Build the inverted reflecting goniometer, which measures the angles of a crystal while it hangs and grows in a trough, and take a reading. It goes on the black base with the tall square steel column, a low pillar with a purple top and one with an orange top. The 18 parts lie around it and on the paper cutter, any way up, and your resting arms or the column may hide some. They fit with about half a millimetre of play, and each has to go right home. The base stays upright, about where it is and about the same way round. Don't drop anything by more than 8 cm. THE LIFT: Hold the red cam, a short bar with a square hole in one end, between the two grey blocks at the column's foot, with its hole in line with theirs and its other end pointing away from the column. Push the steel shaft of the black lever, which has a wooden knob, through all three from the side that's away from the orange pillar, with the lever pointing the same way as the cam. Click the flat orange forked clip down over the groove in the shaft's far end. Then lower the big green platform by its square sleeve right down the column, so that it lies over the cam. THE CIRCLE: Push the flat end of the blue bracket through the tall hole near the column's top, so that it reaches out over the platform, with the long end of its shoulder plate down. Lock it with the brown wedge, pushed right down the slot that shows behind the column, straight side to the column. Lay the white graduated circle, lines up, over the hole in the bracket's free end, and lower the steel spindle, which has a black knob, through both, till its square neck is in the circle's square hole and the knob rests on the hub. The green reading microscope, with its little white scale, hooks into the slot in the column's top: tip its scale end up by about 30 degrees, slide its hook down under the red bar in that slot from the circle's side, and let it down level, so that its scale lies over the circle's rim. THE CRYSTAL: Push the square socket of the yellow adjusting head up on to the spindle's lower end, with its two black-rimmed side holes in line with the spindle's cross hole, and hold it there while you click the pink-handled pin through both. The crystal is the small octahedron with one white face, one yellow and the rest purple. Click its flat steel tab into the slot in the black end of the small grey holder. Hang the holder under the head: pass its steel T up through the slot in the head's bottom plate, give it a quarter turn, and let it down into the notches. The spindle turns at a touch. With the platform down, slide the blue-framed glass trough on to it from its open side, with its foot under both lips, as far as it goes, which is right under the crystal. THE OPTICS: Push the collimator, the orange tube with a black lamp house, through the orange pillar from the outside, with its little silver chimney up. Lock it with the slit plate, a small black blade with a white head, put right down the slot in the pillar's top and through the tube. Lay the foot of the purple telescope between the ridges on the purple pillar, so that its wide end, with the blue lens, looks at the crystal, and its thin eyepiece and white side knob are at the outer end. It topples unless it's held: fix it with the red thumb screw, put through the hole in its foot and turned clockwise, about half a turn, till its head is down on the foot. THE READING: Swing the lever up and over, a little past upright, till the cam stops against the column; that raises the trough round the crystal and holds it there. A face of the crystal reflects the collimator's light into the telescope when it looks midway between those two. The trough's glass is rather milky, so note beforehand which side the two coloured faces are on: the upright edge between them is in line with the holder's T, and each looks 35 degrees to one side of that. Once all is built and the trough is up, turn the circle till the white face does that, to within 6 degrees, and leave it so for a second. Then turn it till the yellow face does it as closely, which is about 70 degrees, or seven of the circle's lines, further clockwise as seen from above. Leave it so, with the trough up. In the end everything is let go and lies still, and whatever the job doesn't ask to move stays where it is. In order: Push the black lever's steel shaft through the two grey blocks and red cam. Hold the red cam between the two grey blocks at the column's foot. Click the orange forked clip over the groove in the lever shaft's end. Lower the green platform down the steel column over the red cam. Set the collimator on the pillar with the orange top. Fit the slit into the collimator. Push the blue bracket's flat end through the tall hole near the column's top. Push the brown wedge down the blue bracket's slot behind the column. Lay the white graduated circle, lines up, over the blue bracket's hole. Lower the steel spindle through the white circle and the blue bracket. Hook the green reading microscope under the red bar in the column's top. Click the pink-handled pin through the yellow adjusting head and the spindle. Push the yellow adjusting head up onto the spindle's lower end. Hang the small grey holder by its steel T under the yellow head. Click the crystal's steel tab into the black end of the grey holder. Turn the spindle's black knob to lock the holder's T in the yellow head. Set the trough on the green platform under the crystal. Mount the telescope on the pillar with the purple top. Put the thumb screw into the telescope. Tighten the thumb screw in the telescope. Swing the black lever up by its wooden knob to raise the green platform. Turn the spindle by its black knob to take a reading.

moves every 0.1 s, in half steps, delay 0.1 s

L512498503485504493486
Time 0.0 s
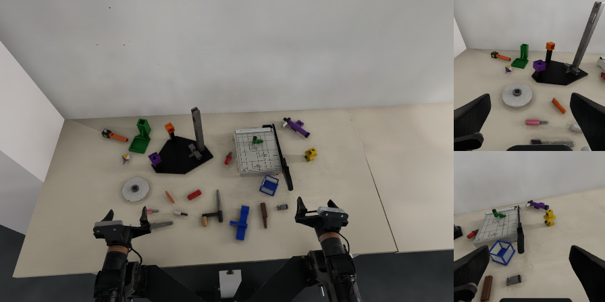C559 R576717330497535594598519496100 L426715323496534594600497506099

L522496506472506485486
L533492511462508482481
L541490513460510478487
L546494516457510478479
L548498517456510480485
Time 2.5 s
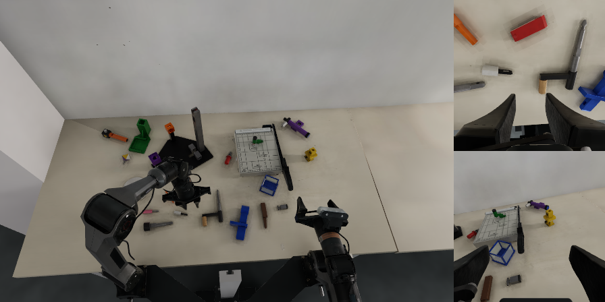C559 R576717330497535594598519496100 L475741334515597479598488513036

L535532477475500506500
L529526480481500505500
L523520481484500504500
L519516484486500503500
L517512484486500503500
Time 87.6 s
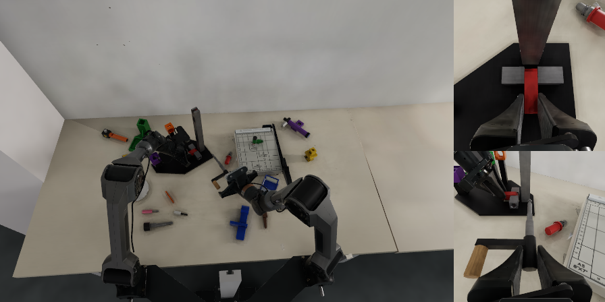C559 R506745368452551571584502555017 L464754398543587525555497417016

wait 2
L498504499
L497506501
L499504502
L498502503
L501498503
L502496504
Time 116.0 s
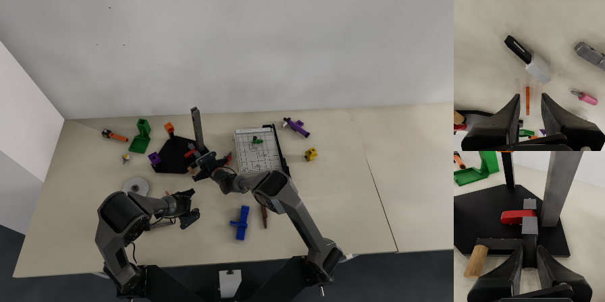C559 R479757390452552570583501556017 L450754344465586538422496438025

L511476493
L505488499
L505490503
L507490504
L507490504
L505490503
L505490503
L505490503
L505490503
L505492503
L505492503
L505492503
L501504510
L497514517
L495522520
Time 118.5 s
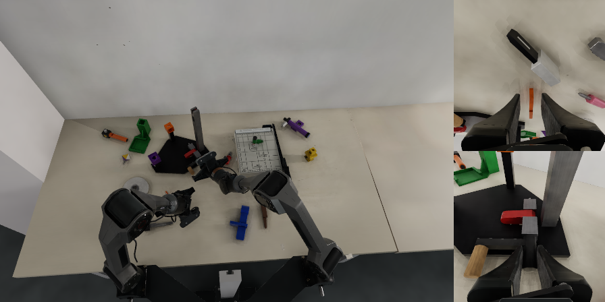C559 R479757390452552570583501556017 L449757347466585539422497438025

L500506500
L500504500
L500506500
L501504498
L501504498
L501504498
L500504500
L501504498
L501504498
L501504498
L500504500
L500504500500502500475
L501504498500502500475
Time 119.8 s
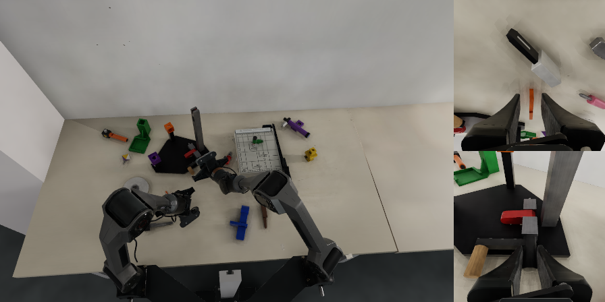C559 R479757390452552570583501556017 L449757347466585539422497438011

L501504498500502500489
L499504497
L498504499
L498506499
L499506497
L499504497
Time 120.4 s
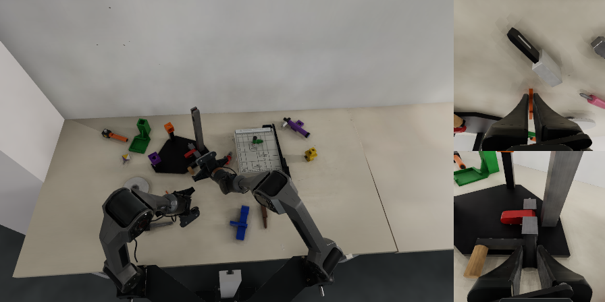C559 R479757390452552570583501556017 L449757347466585540422497438004

L499504497
L499504497
L499504497
L499504497
L499504497
L499504497
L499504497
L499504497
L499504497
L499504497
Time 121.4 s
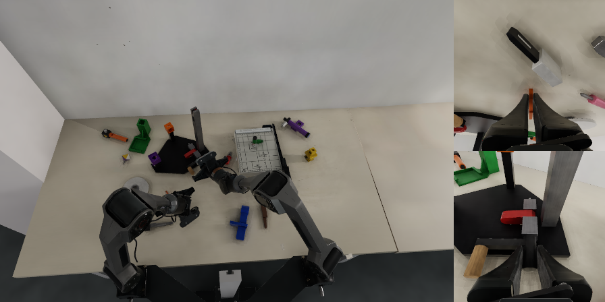C559 R479757390452552570583501556017 L449757347466585540421497438004

L499504497
L499482497
L499460497
L502440508505496489497
L503424525512490479497
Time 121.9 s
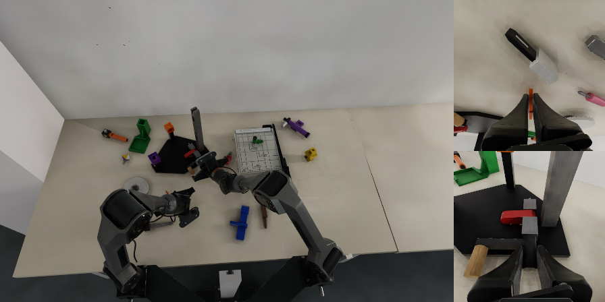C559 R479757390452552570583501556017 L450754346468586540421498439004

L506424541520486470496
L512430549526484464496
L516434554529486459496
L515432556530484458496
L512428554530486458496
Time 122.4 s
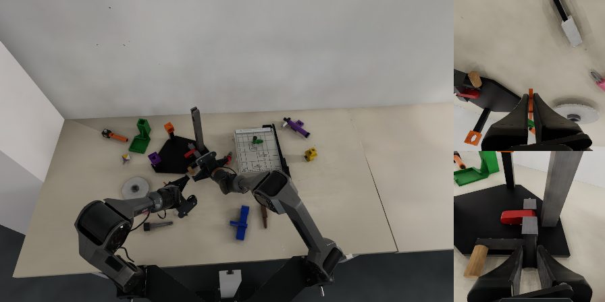C559 R479757390452552570583501556017 L451743354482585549430525432004

L509426550530486458496
L505422545530488458496
L505418543530488458496
L505418543528486458496
L504420544526484457496
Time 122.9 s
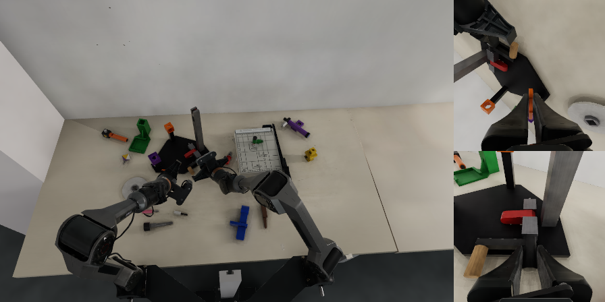C559 R479757390452552570583501556017 L451732362498579561447551433004

L507430551521482454496
L511434558519482453496
L517448569515480453496
L518464574507478453496
L517482576502476454496
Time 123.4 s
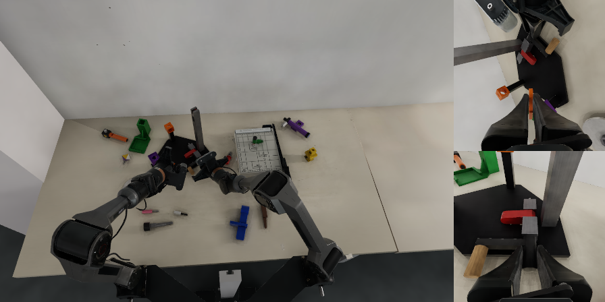C559 R479757390452552570583501556017 L453724372512571569474569433004

L517490576499476455496
L514494577498474454496
L512496577496474453496
L508496575496474453496
L506498574496476453496
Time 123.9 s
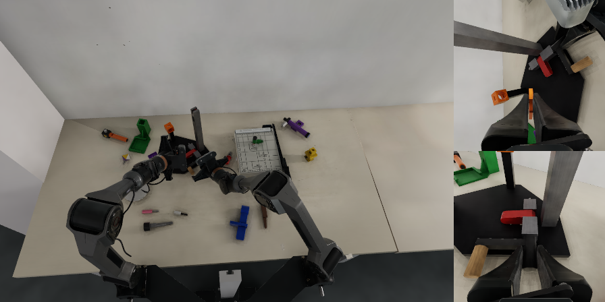C559 R479757390452552570583501556017 L455728387521570568511568427004

L503500572495478455496
L501502571495478455496
L499504567495478455496
L497506566494478456496
L499496548498484468496
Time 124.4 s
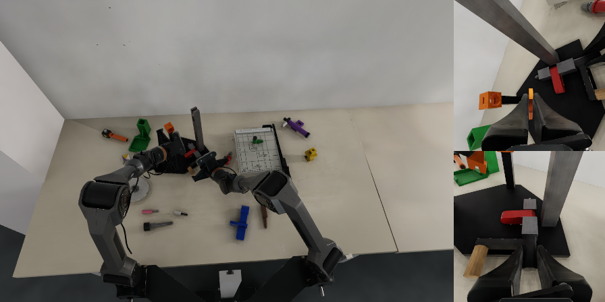C559 R479757390452552570583501556017 L456734397529568567538556426004

L496494545497486470496
L497494543498488473496
L497494543496486472496
L496488533500490481496
L497486528500492484496
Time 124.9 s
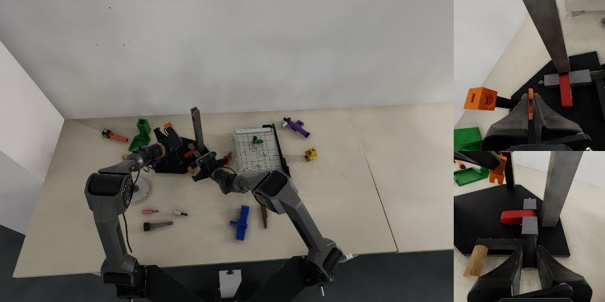C559 R479757390452552570583501556017 L455739404535567566555542428004

L497486528502492485496
L497486528502492485496
L495486527502494485496
L495484527502492485496
L495484527502492485496
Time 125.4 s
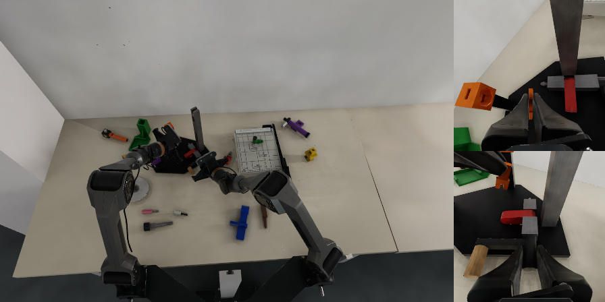C559 R479757390452552570583501556017 L454741407538566565562534429004

L496482526505494489496
L499478521505496491496
L500474519506498494496
L500472516507498497496
L500472516507498497496
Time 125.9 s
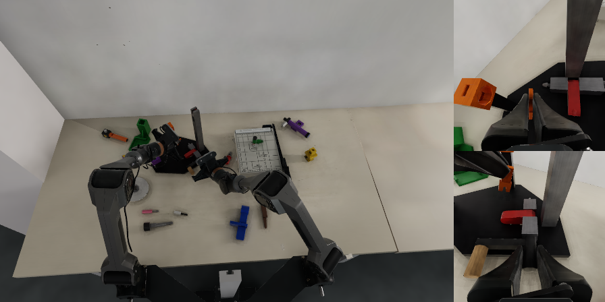C559 R479757390452552570583501556017 L454743408539565565566529431004

L500474516507498497496
L500474516508498498496
L501474514507498500496
L499474513507500500496
L499474513505498499496
L498474515505498499496
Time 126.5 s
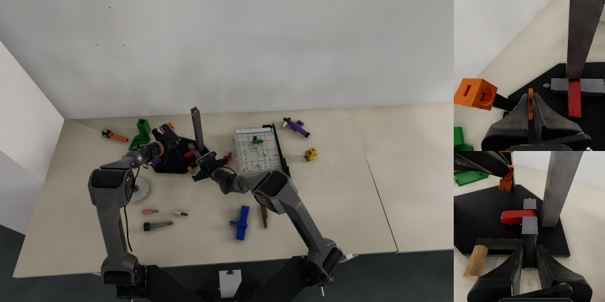C559 R479757390452552570583501556017 L454743408539565565566529431004

L499474513507500500496
L498474515507500500496
L498474515507500500496
L499466518510498499496
L498460522511498497496
L500456523513500498496
